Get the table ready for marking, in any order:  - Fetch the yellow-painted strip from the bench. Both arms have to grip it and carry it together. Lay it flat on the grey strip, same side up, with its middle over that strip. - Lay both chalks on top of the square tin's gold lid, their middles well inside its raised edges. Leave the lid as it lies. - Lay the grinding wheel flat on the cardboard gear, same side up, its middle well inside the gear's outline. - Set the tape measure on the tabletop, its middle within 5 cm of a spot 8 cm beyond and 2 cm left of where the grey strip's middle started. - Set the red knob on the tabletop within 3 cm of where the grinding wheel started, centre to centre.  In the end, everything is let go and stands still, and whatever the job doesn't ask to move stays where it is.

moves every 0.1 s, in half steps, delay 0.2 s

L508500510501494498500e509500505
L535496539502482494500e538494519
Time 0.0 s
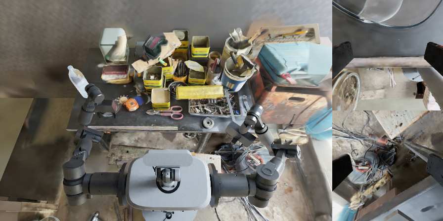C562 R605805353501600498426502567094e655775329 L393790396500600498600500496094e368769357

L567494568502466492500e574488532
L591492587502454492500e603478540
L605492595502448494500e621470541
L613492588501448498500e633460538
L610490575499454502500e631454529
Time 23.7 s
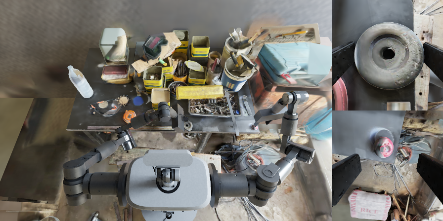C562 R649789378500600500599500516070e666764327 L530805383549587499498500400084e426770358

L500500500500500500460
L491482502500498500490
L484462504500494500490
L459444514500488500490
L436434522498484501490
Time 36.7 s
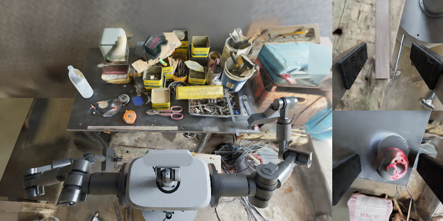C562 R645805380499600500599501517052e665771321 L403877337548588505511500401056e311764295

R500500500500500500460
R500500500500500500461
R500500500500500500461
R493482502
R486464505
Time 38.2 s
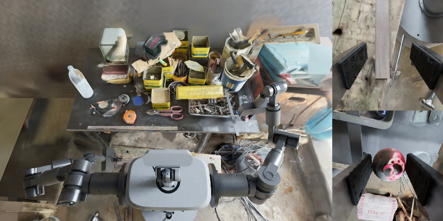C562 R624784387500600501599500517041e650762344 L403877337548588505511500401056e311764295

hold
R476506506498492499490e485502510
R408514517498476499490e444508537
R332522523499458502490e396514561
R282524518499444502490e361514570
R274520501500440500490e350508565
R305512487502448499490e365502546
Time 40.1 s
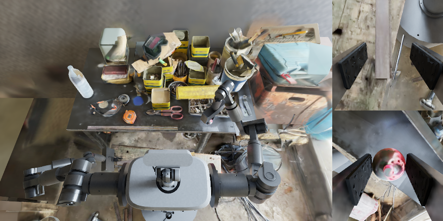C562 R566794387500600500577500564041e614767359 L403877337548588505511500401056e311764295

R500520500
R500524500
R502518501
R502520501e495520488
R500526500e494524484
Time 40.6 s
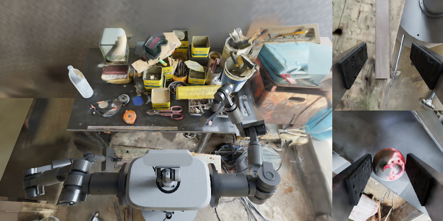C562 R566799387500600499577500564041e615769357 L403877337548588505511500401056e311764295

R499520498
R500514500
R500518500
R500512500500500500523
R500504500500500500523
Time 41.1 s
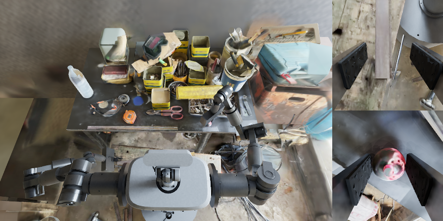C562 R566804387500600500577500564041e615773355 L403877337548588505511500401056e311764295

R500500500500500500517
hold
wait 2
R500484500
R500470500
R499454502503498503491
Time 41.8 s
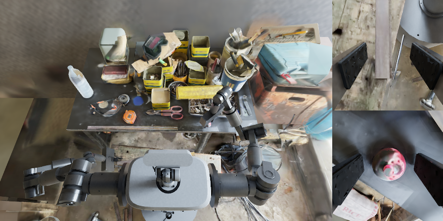C562 R566805387500600499577500564063e615773354 L403877337548588505511500401056e311764295

R501444504507494506491
R500446506506492508485
R501454504506490510487
R501474502505494505494
R502492501
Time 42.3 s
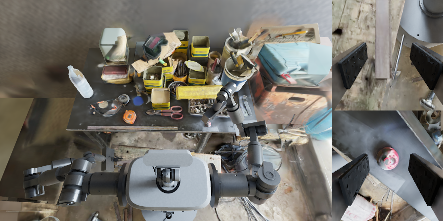C562 R566793388495600503574501567047e615769358 L403877337548588505511500401056e311764295

hold
hold
hold
R496500514501496504500e506500500
R492496545508486515500e519496497
R490488582517478523500e535494495
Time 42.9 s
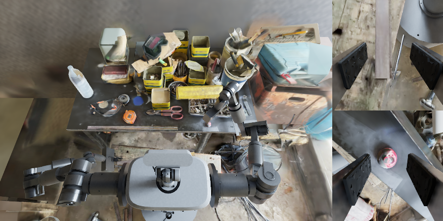C562 R566791389493600505572501569044e616767358 L403877337548588505511500401056e311764295

R497478603522476525500e541490494
R504476599525480521500e537490493
R509482567519488513500e527496493
R507492527507496506500e511498497
R501498504
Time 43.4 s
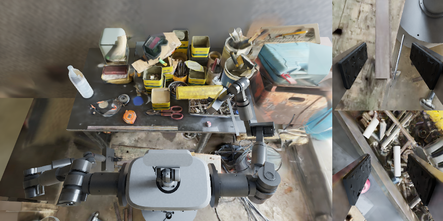C562 R565787409474595518557500582044e623766357 L403877337548588505511500401056e311764295

hold
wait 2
R499512502500498500495
R499524502500498500495
R499520502500498500494
R502522501500498500492e480524490
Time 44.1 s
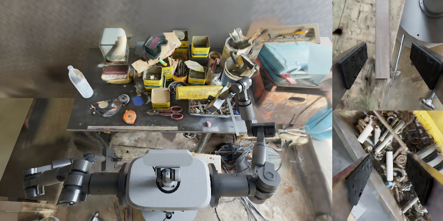C562 R565787412472594520556500583041e625766356 L403877337548588505511500401056e311764295

R501526502500498500492e476530487
R498524499500498500494
R498522499500498500493
R500526500500500500495
R500520500e484520490
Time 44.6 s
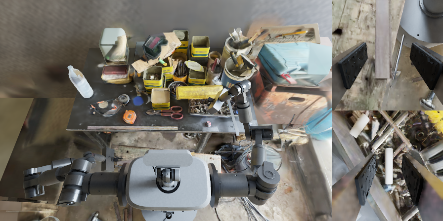C562 R566793412471594519554500584030e623771353 L403877337548588505511500401056e311764295

R500516500e479518492
R496514499
R498510499
R500504500
R500502500500500500495
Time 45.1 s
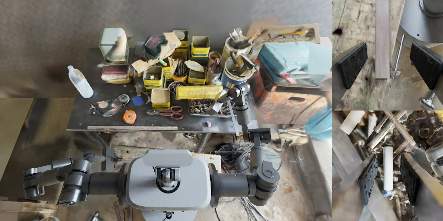C562 R566798412471594519555500584027e620775351 L403877337548588505511500401056e311764295

R500500500500500500495e490504499
R500500500500498500492e490504499
R500500500500500500492
R500500500500500500492
R500500500500500500492
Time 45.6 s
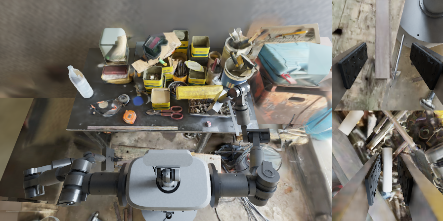C562 R566798413471594520554499584018e620776351 L403877337548588505511500401056e311764295

R500500500500500500494
R500500500500500500495
R500500500500500500495
R500500500500500500495
R491480502502500501506
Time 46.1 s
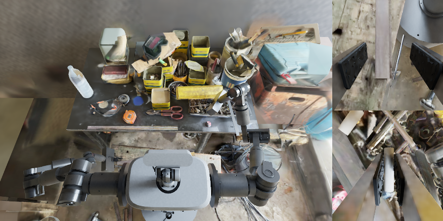C562 R566798413471594519554499584011e619776351 L403877337548588505511500401056e311764295

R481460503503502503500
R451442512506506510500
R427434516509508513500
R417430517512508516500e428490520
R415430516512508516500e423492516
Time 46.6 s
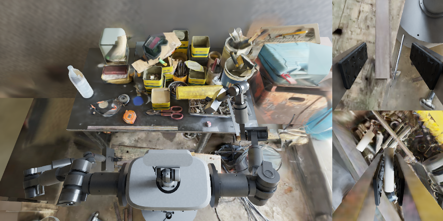C562 R557788414467591523557500582011e613773354 L403877337548588505511500401056e311764295

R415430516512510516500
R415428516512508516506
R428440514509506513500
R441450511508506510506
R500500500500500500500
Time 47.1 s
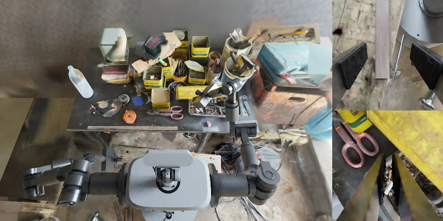C562 R536771418457583535564500577006e598770358 L403877337548588505511500401056e311764295

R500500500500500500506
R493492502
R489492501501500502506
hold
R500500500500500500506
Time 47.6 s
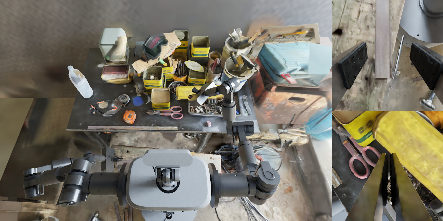C562 R533767419456582537565500576001e594768359 L403877337548588505511500401056e311764295

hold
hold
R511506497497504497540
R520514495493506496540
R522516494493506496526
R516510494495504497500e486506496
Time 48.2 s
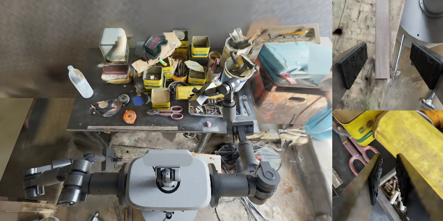C562 R534768418457583537566501575040e594768359 L403877337548588505511500401056e311764295

R516512496495504497500e483506495
R516516494492506498500
R521520493492508498500
R522518496493506496500
R522518496491506495500
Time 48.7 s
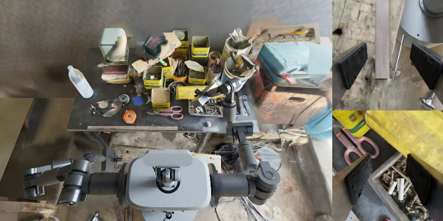C562 R539772417461586534569503572042e594769359 L403877337548588505511500401056e311764295

R518514496495506497500e489506495
R516514496495504497500e486510492
R516518496494504498500
R515518498494504498500
R515516498495504497500
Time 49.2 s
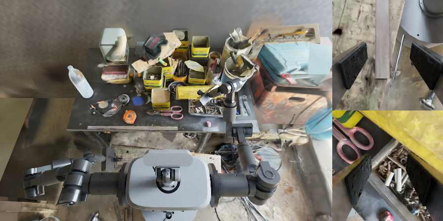C562 R544776416466589531573505568042e593770358 L403877337548588505511500401056e311764295

R513514497497504497500
R513512497496504499500
R513512497e489506495
R509508498496502499500e486504496
R507508498
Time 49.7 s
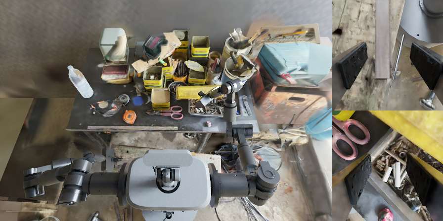C562 R548780416468591528576506565042e594772357 L403877337548588505511500401056e311764295

R506508500499502498500
R508508500497502497500
R507508498
R507506498498502499500
R506506500
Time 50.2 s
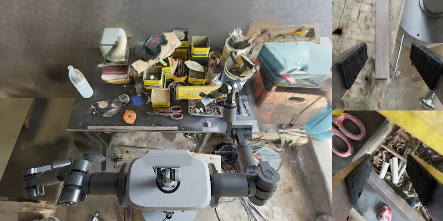C562 R549782415470592526577507564042e593773356 L403877337548588505511500401056e311764295

R504506499498502499500e486504496
R504506499e484502498
R502504499498502499500
R502504499
R504504499
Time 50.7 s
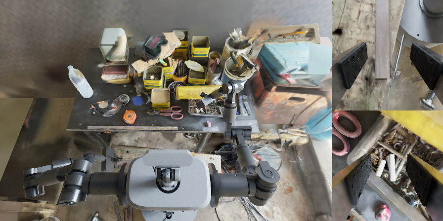C562 R551784415471592525578508562042e592773356 L403877337548588505511500401056e311764295

R504504499499502498500
R502504501
R502502501
R504502499
R504504499498500499500
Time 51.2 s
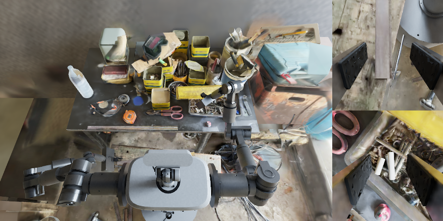C562 R552785415472593525579507562042e592774355 L403877337548588505511500401056e311764295

R502504499e488500499
R502504499498502499500e488502497
R502504499
hold
hold
hold
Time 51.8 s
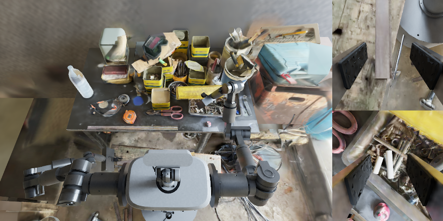C562 R553785415473593524579508561042e591774355 L403877337548588505511500401056e311764295

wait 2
R500502500500500500495
R500504500500500500495
R500504500501500498494
R501506498501500498495
R501506498
R501504498
R502504499
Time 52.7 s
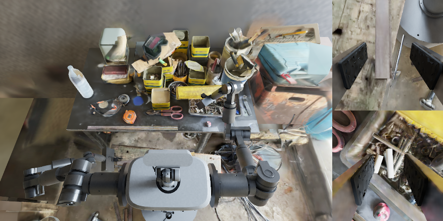C562 R553786414473593524579507561036e591774355 L403877337548588505511500401056e311764295

R502506499501498498500
R500506500
R500504500e489506495
R501504498e489506493
R501506498502500499500
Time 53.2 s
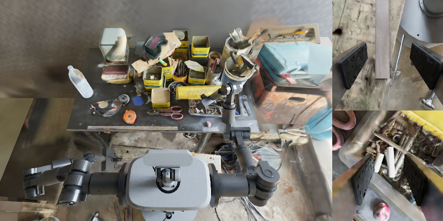C562 R554788414474594524579506561035e591775354 L403877337548588505511500401056e311764295

R501504498
R501504498
R500504500
R500506500500498500495
R502506501501498498495
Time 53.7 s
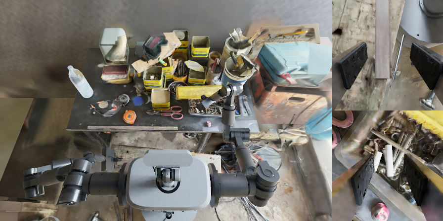C562 R553789413475594524579506561035e590777353 L403877337548588505511500401056e311764295

R502504499501500498493
R501504498501500498494
R501506498
R501504498
R500504500e489506493
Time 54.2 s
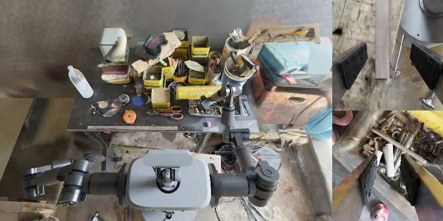C562 R553790413476594524578504562027e590778352 L403877337548588505511500401056e311764295

R500506500502498499500e488508492
R501506498
R501504498
R501504498
R501506498
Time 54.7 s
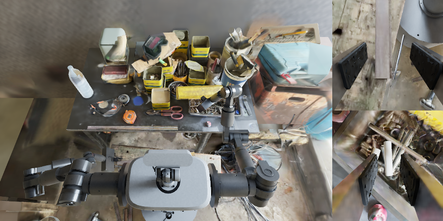C562 R554791413476594525578503562027e589779351 L403877337548588505511500401056e311764295

R502506501
R502504501501500498500
R501504498
hold
R500504500502498501495
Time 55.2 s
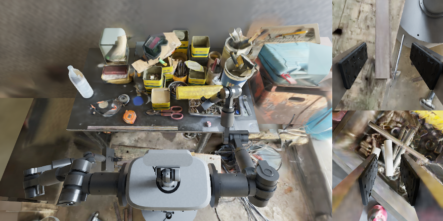C562 R554792413477594525578503562027e589779350 L403877337548588505511500401056e311764295

R500504500502498499495
R501504498
R502504501
R502506501
R501506498e489506495
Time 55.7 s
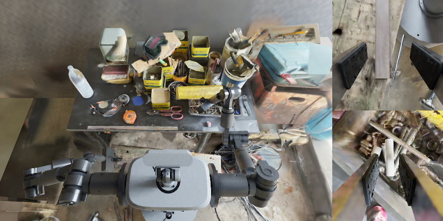C562 R554793412477594526577501563023e589780350 L403877337548588505511500401056e311764295

R501504498e487506494
R500504500
R500506500
R501506498
R501506498501500498500
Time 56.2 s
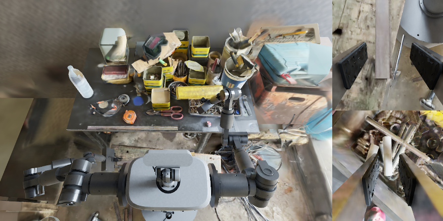C562 R555795412477594526578501563023e588781349 L403877337548588505511500401056e311764295

R500504500
hold
R500502500
R500504500
R500506500
R500506500
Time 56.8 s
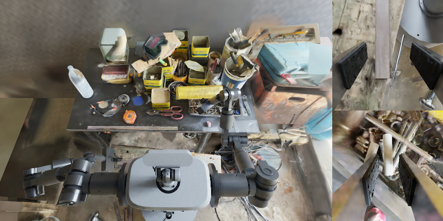C562 R555796412478594526578501563023e588782348 L403877337548588505511500401056e311764295

R500506500
R500506500
R500506500
R500504500
R500504500
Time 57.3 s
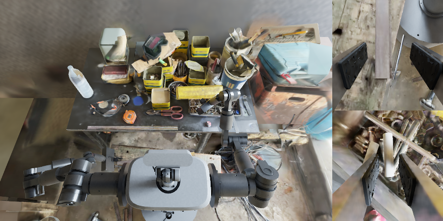C562 R554797412478594526578501563023e588783347 L403877337548588505511500401056e311764295

hold
R500504500
hold
R500502500
R500504500e489504495
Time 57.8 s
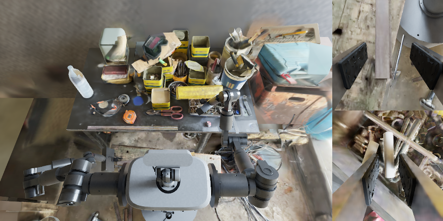C562 R554798412478594526578501563023e588784347 L403877337548588505511500401056e311764295

Re489504495
hold
R500502500
R500504500
hold
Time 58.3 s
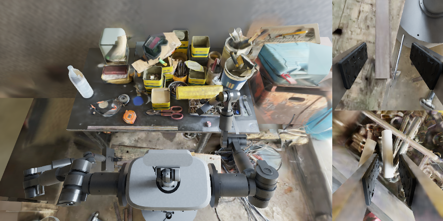C562 R555799412478594527578500563023e587784346 L403877337548588505511500401056e311764295

R500500500
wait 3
R500500500500500500495
R500500500500500500495
R500500500500500500492
R500500500500500500492
R500500500500500500493
R500500500500500500494
R500500500500500500495
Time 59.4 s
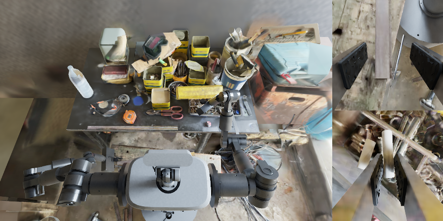C562 R555799412478594527578500563012e587784346 L403877337548588505511500401056e311764295

R500500500500500500495
R500500500500500500495
R494482498502498501506
R490464499
R464450503506490508500
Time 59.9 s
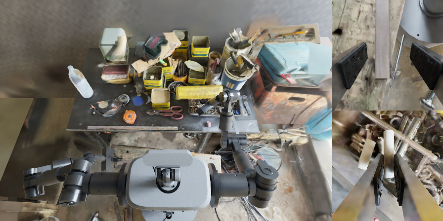C562 R555798412478594527578500563011e587784346 L403877337548588505511500401056e311764295

R439442504511482513500
R427438503513480514500
R424436504513480514500
R426436505513480514500
R429436503513480514500
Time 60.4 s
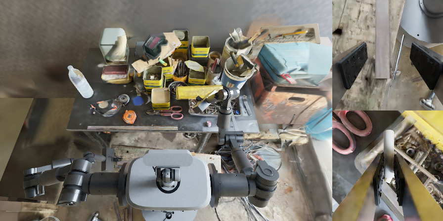C562 R542785412467590530570501572011e581779350 L403877337548588505511500401056e311764295

R439446502511482511500
R451456503508486508500
R473478501503492505500
R492494500
hold
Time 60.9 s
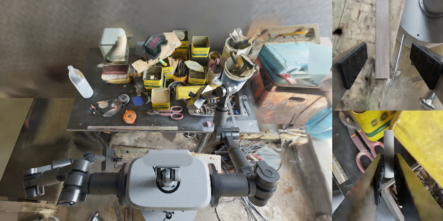C562 R527772413454583532558500582011e574773352 L403877337548588505511500401056e311764295

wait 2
R477498510502500501500e490496499
R415498531503496505500e466486501
R348502548504490507500e443472503
R317506550506490508500e432466500
R330510537507492506500e436468497
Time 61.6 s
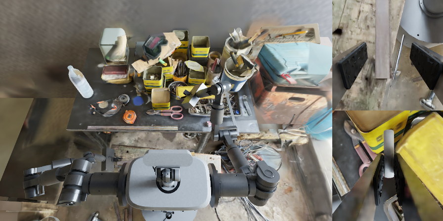C562 R510772420450580532554500584011e568770353 L403877337548588505511500401056e311764295

R387508519503494503500e457478497
R453502506e482490499
R491500502
R500500500
hold
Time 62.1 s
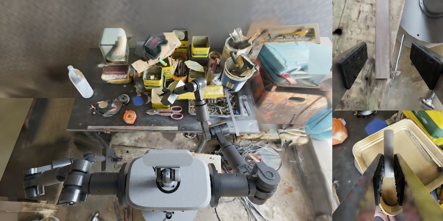C562 R485773424446578532550499587011e558765352 L403877337548588505511500401056e311764295

hold
R500512500
R500524500
R500522500
R500522500
R500526500e518518496
R502520501e521514499
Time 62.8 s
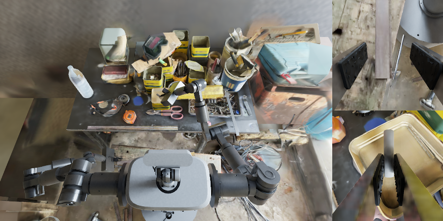C562 R485776424446578532551500586011e559767352 L403877337548588505511500401056e311764295

R502516501
R500518500
R501512498500500500516
R500504500500500500516
R500500500500500500506
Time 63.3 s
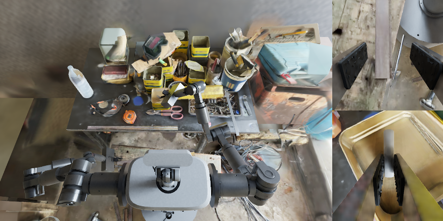C562 R485781424446578532550500586020e561770351 L403877337548588505511500401056e311764295

hold
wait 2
R502480501
R504458499500502500500
R525434490497514495506
R546422481494526490506
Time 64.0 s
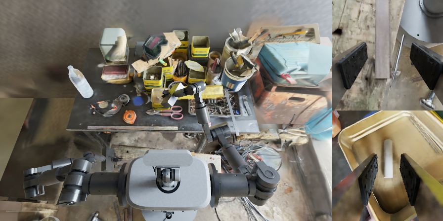C562 R485780425446578532551499586027e561768352 L403877337548588505511500401056e311764295

R556418478492530490508e501448534
R556418478492530490506e501440534
R548428482494524490506
R538442483496520491500
R516470488497510497500
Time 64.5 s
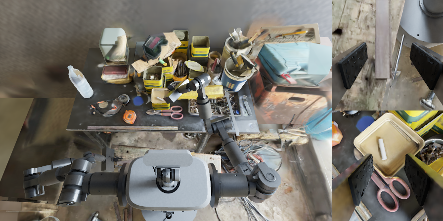C562 R498760420460584538569500572040e559757358 L403877337548588505511500401056e311764295

R500492494
hold
hold
hold
R526518503499508498500e503514495
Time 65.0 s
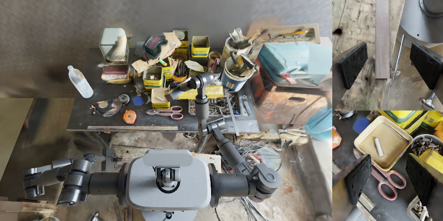C562 R500754418465585539574499568042e551754355 L403877337548588505511500401056e311764295

R594564507493524496500e517550482
R666616499484542491500e532588465
R708648475478554490500e540606451
R696642449476552489500e537600446
R633598451482536491500e526566459
R554542475491516495500e511528482
